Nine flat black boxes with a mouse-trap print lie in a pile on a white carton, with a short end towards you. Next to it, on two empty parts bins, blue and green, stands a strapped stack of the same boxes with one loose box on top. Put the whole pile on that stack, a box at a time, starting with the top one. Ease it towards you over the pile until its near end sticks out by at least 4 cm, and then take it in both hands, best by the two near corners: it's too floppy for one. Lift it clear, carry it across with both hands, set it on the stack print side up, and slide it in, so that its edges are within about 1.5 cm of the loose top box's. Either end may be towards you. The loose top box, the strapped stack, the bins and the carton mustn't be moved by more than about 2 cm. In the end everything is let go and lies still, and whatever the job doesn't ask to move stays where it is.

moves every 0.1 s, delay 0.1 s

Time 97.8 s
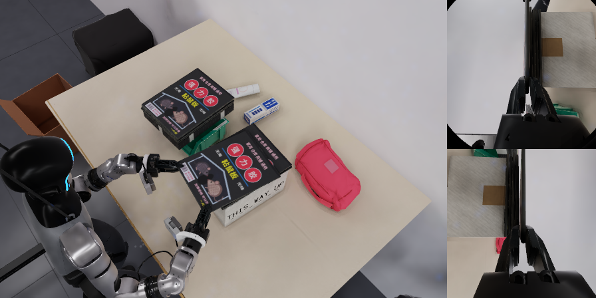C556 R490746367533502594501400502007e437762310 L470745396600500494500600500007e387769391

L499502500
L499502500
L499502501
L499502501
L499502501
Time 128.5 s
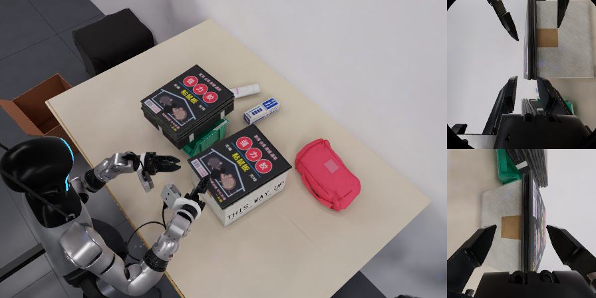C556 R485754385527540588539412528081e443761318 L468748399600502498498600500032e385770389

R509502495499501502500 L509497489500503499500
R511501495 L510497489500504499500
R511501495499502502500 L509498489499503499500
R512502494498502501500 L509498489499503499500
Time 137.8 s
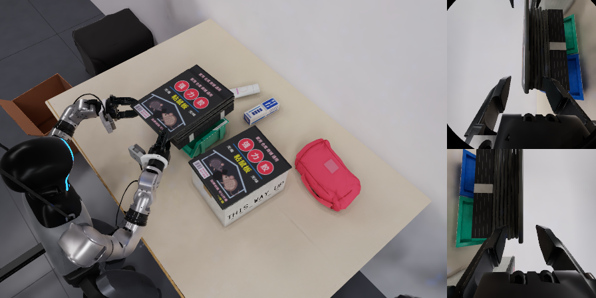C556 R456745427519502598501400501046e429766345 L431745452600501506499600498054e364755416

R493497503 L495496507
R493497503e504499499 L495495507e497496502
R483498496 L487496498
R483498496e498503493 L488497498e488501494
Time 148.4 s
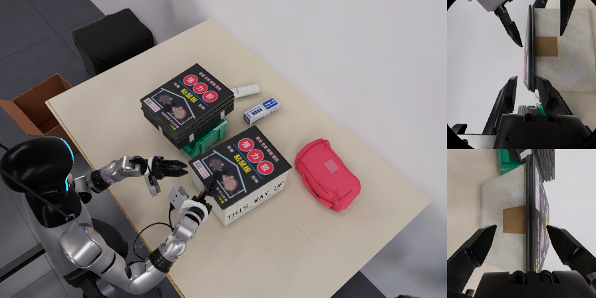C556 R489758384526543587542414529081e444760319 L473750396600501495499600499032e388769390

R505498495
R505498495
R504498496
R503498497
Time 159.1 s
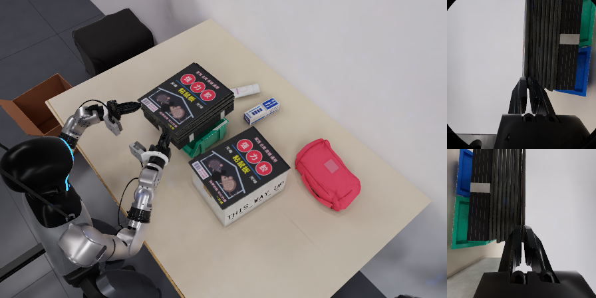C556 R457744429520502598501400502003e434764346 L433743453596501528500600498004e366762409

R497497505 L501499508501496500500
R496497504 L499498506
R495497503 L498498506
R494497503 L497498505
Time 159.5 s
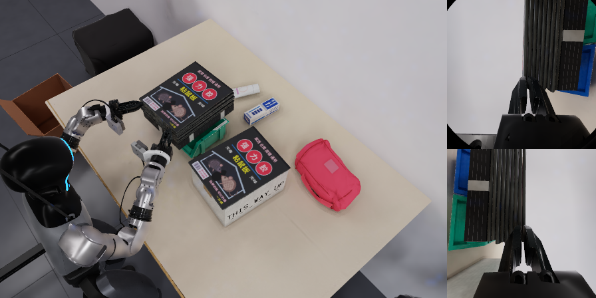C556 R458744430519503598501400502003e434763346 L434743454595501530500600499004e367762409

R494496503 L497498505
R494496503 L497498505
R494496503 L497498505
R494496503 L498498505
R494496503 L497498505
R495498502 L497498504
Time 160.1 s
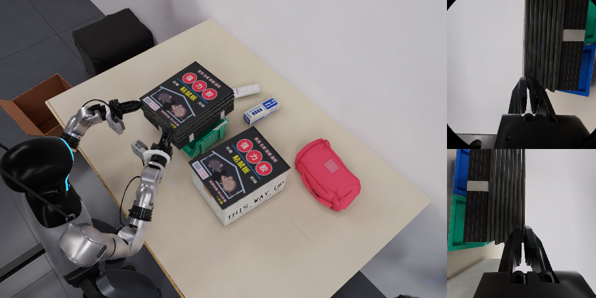C556 R458744431519502598501400502003e434763347 L434743454595500530500600499004e367762409

R496499502 L497499504
R497499501 L498499504
R498499501 L497499504
R498499501 L497499504
R498499501 L497499504
R498499501 L497499504
R498499501 L498499504
L498499504
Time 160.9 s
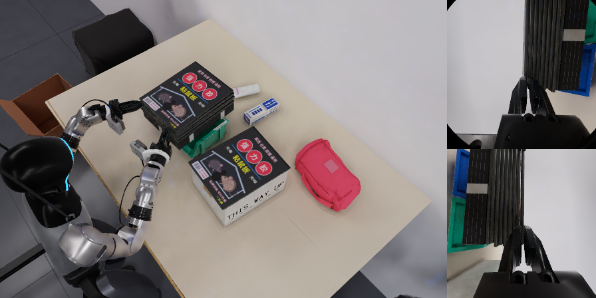C556 R457744431518502598501400502003e434763347 L434743454595500530500600499004e368762409

L497499504
L497499504
L497499504
L497499504
L498499504
L498499504
L499500503
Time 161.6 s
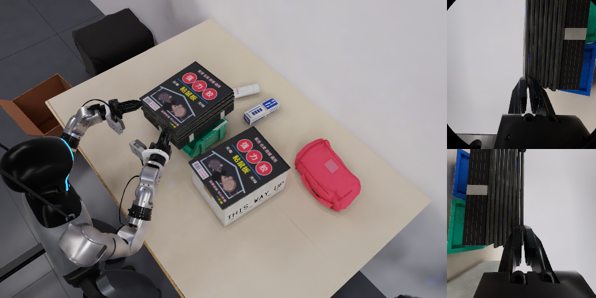C556 R456744431518502598501400502003e434763347 L434743455595500531500600499004e367762409

L499499502
L499499502
L499499502
R493499492 L492498494
R486498485 L486497487
R492500475498501502540 L493497473500502500529
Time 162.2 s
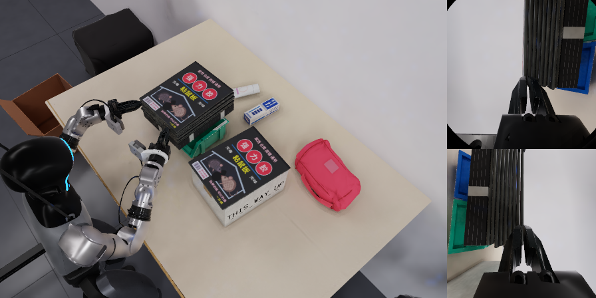C556 R455744430517502598501400502003e434764346 L432744454595501532499600499004e367763408

R502502470496502504540 L505498465500505499529
R507503474496502504540 L509499470500505499517
R511505474496503506540 L513503469500506500500
R514508473495503507533 L517505468500506501500
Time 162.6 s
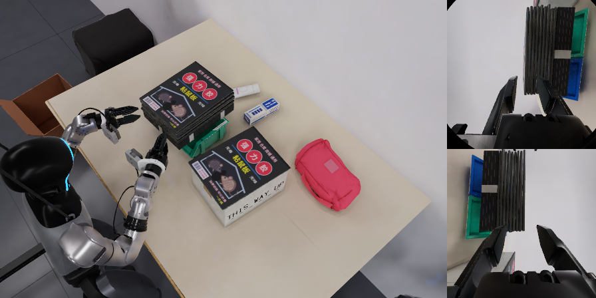C556 R455744422519506598504400505048e431766341 L432743445596499528501600499032e365765402

R517510469495504507517 L520507462500507501500
R512506478497503505505 L515505473501505502500
R513506478496503506500 L516506473501505502500
R516508476495503507500 L519507470500505501500
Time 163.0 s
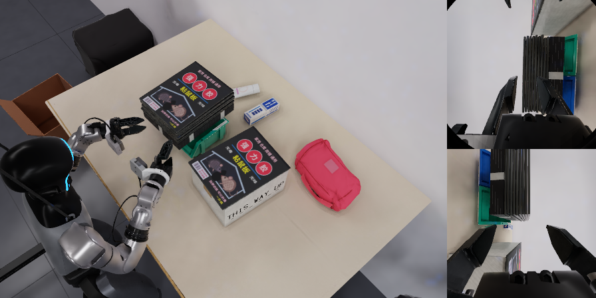C556 R460747413523513597511401510081e432768334 L438744434598499521501600499032e368768397

R520511470494504508500 L524507463500507501500
R514508478496503506500 L518505473500505501500
R515508478496502506500 L519505473501506501500
R518509476495503506500 L522505470500506501500
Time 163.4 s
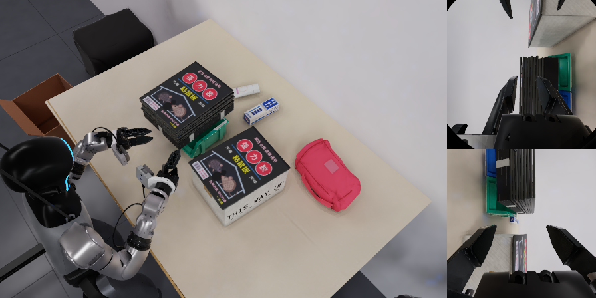C556 R465749405525519595519403515081e433768330 L445746425599500516500600499032e372770392

R523512471494504507500 L527505463500508500500
R516508479496503506500 L519503472501506500500
R516509479495503506500 L520503472501506500500
R519511476494503507500 L523504468500507500500
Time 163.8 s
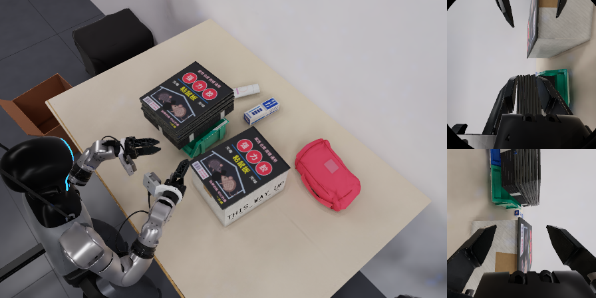C556 R471751398526526593525405519081e435767326 L452747416599500510500600499032e376770389

R516510480495503505500e507495485 L519503474500506500500e506500497
R509507488498502504500e503497490 L510503485500504501500e497500505
R511508485497502505500 L513503481500504500500
R511507486497502505500 L513501480498504499500
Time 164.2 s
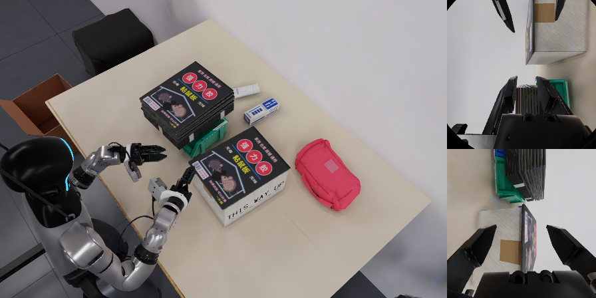C556 R475753393527530591530407522081e437765322 L456749410600501506499600500032e377770388

R509506488497502503500e502498493 L510501485499503500500e503500499
R513508488497502504500 L515502484500504500500
R513507489496502503500e504497494 L513501486500504500500e506499503
R517508486496503504500 L518503482499504500500
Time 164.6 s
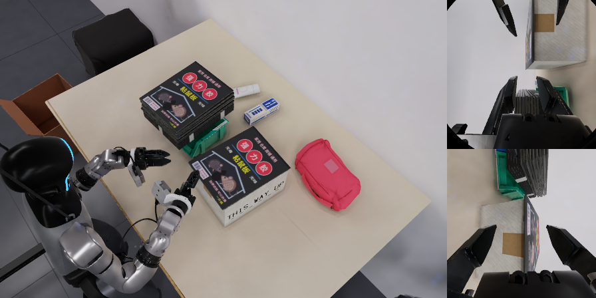C556 R478755390527534590533409524081e438764321 L460749405600501503499600500032e379770388

R518506486497503504500 L518503481500504500500
R520507485496503504500 L521503480499505500500
R517505487496503504500 L517503482500505500500
R514504489497502503500 L515502485500504500500
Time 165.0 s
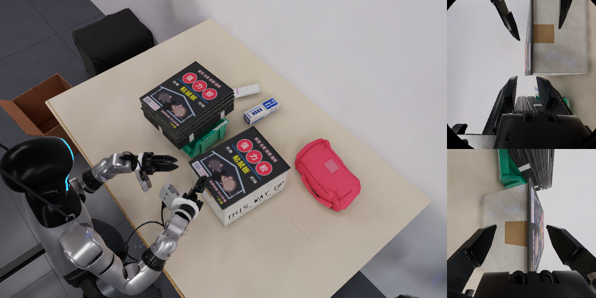C556 R483757387527538588538411527081e441763319 L466750401600501499499600500032e383770388

R510503492498502502500e504496496 L510501489e505499502
R510503493 L509500490
R509502493499502502500 L508500491
R510501493 L509499490499503499500
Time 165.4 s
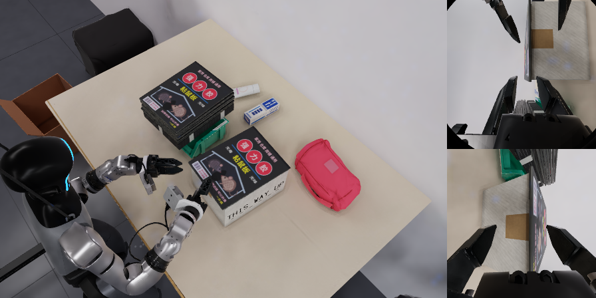C556 R486758386527541587540413528081e442762319 L469751399600501497499600500032e385770388

R511501493 L510499490500503499500
R511501492498502501500 L510499490500503500500
R509500493e504497498 L507499491e505499503
R508500493 L506499492
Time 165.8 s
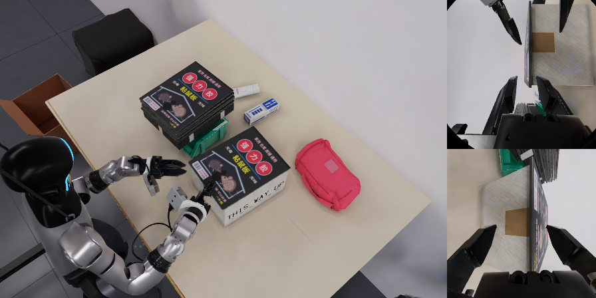C556 R488759385527542587541414529081e443761319 L472751398600501496499600500032e387769389

R507501494 L504499492
R505500494 L504497492
R504499495 L502497493
R504498495 L502497493
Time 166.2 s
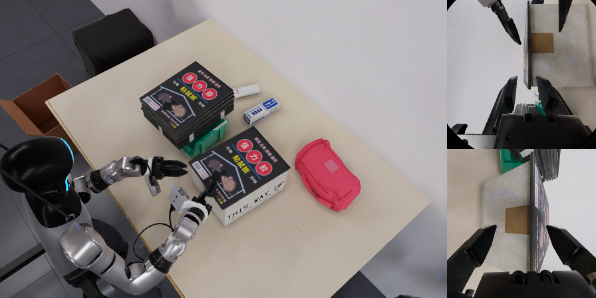C556 R489759385527543586542414529081e444761319 L473752398600502496498600500032e387769390

R504498495 L502497493
R504498495 L502497494
R504498495 L502497494
R504499495 L502497494
R503499496 L502497494
R502500498 L502497494
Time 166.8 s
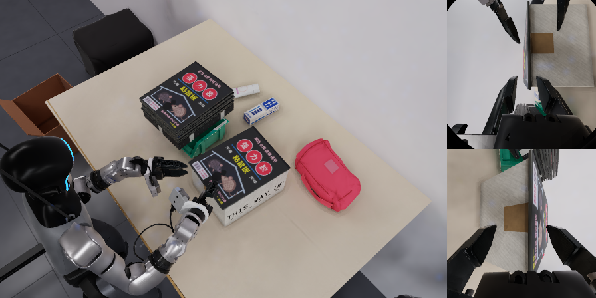C556 R490759384528542586542414529081e444760319 L473752397600502496498600500032e387769390

R501501498 L501498495
R501501498 L501499496
R501501498 L500499498
R501501498
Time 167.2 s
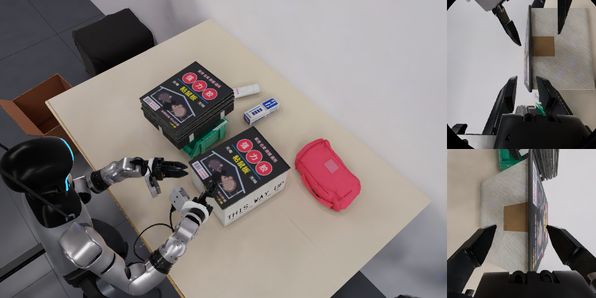C556 R490759384528542586542414529081e444760319 L473751396600501495499600500032e388769389

R501501498
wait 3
R501507500 L502500501
R502514501 L504500502
R502519502 L505500503500499500500
R501521503 L505501504
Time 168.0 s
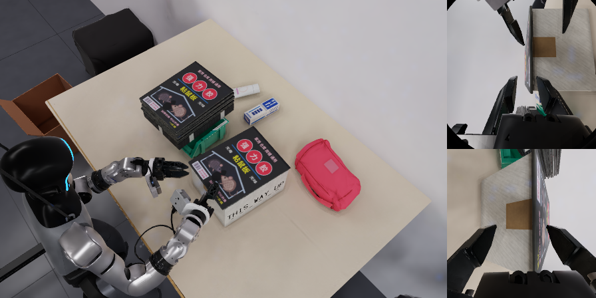C556 R491761383528542586542414528081e443761318 L474751396600501494499600500032e388769390

R492514497 L504501504
R483511491 L502501503
R472509483497500502500 L501501503
R466509479497499503500 L500500502
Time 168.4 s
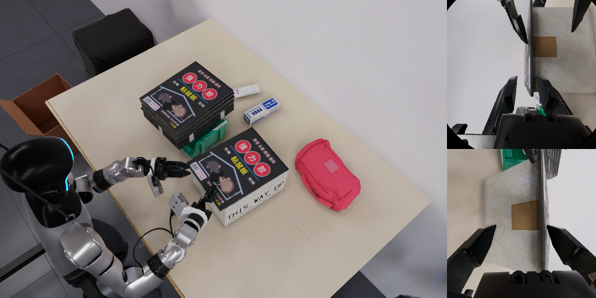C556 R488763382530538588540412525082e440762316 L475751396600501494499600500032e389769390

R467509479496499503500 L500500502
R470508481496499503500 L500500502
R483498487498500501500 L500500502
R494488492500500499500 L500499502
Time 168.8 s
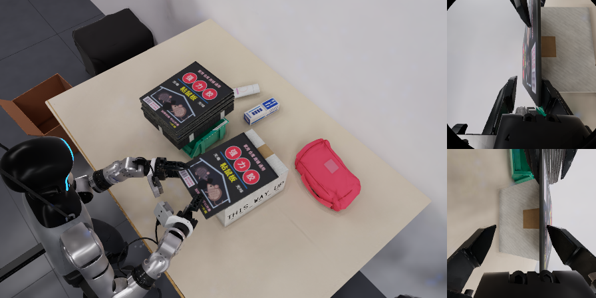C556 R479763375529540587539412527082e432764310 L475751396600502494498600500033e389769390

R503479495503500496500 L500499502
R506472495505500493500 L500500501
R509476494508499489460 L497501500
R511483492510498486460 L495502500500501500500
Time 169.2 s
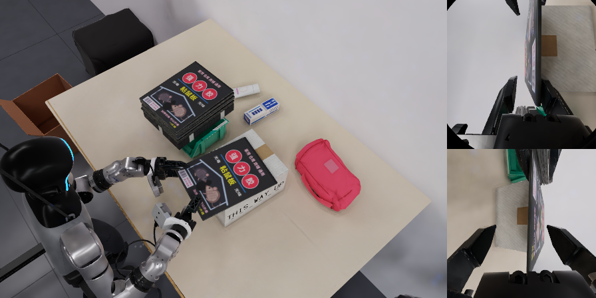C556 R480757373531536588535410524075e432763308 L475751397600501495499600500033e389769390

R514492491511499484465 L492503500
R514498490510499485484 L492503499500502500500
R511501493507500489494 L493502498
R508503494506499491500 L495502498
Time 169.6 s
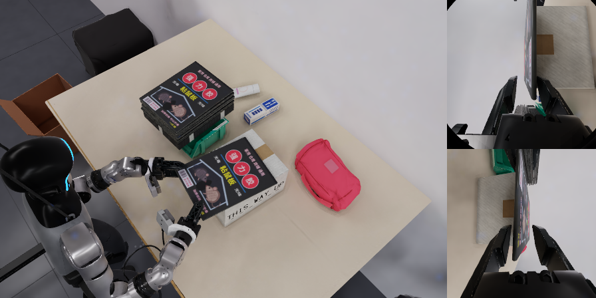C556 R484753370535519592518403513034e432762307 L473752397600501494499600500033e387769390

R507502494505500492500 L495502499499502500500
R507502494505500492500 L495502499
R507500495505500493500 L495502499
R507500496505499493500 L495502498499502500500
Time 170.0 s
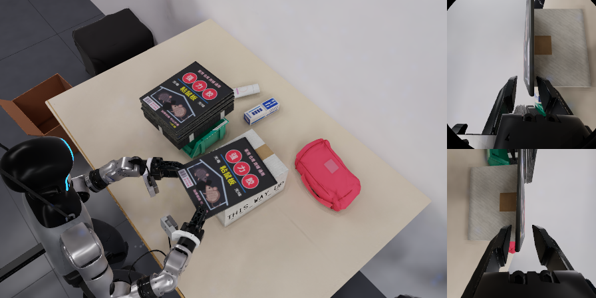C556 R487753368536509593509401507033e432762307 L471752397600501493499600500033e386769390

R507501496505499493500 L495502499
R504501497503499495500 L496501499
R502502498501500497467 L497501499499501500467
R500500500500500499467 L498501499500501500467
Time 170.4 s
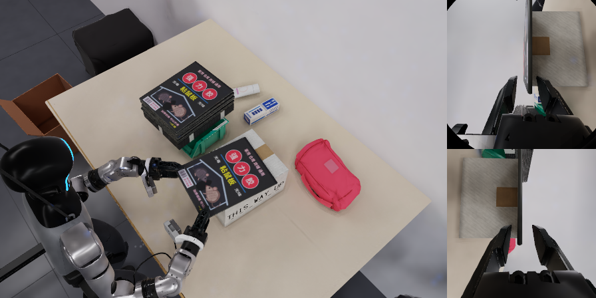C556 R489753367536502593502400502033e434762308 L470753397600501492499600500033e385769390

R500500500500500499481 L498501500500501500481
R500500500501500500494 L499501500500501500494
R500500500501500500494 L499501500500501500494
R500500500500500500494 L499501500500500500494
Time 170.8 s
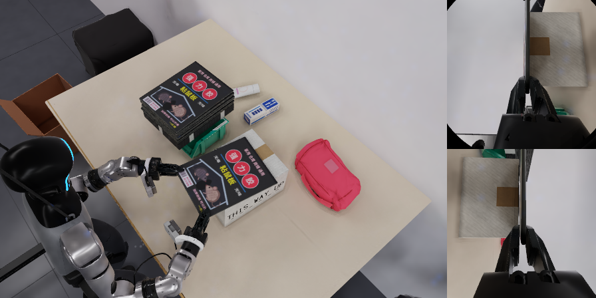C556 R489754367535502594501400501007e434762308 L470753397600501491499600500007e385769391

hold
hold
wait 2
R499489503 L498491502
R498479505 L496480504
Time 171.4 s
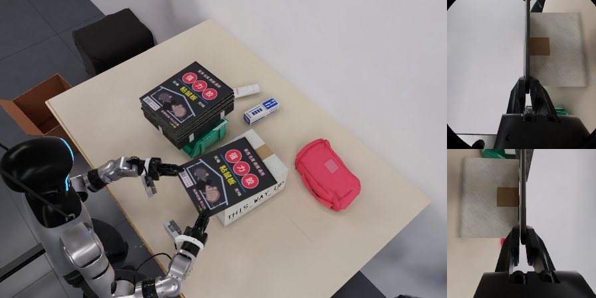C556 R489753367535502594501400502007e434762308 L470753397600501491499600500007e385769391

R491468517501499499494 L488469515500499500494
R485464528501497499494 L481465525500497500494
R481468534501497500494 L477468530500497500494
R481474533500497501494 L477474531499497500494
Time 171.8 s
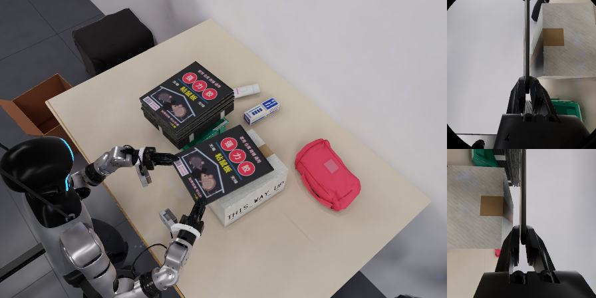C556 R485743373533501594500400502007e435763310 L466743402600500494500600500007e385769394

R481478532500497501494 L478478530499497501494
R481483534501497501494 L477483532499497500494
R480489537501496500494 L475488534499496500494
R479492538500496500494 L475492535499496500494
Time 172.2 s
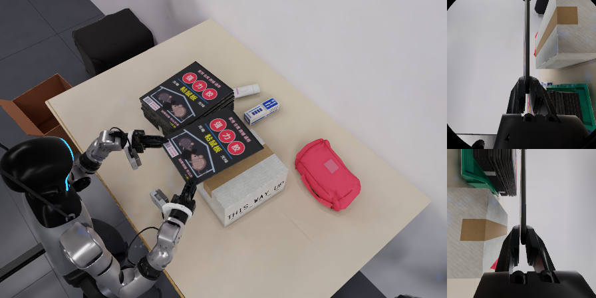C556 R479736385529502596501400502007e438764318 L458735413600500498500600500007e383767401

R479495538500496500494 L474495535499496500494
R478498538500497500494 L474498535499497500494
R478501539500497500494 L475500536499497500494
R478500539500497499494 L475500536499496500494
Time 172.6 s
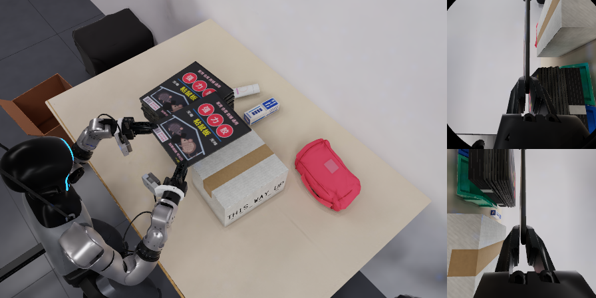C556 R472735398524502597501400502007e438765327 L450734425600501503500600499007e376765407

R478500540500496499494 L474500537499496500494
R478500540500496499494 L474500537499496500494
R477501540501495499494 L473501537500496500494
R477501540501496499494 L473502537500496499494
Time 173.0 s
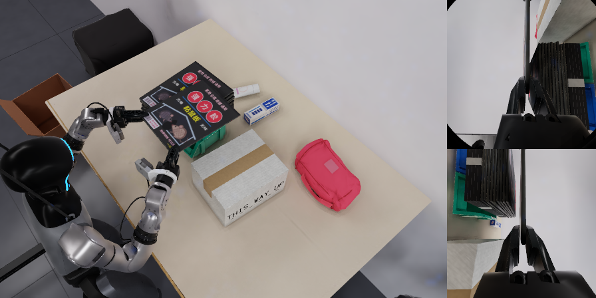C556 R465735409521502598502400502007e437765335 L442734435600501507499600499007e371762410

R476502540501496499494 L473502537500496499494
R476502540501496499494 L473502537500496499494
R476503540501496499494 L473504536500495499494
R482509528501497499494 L480509526499496499494
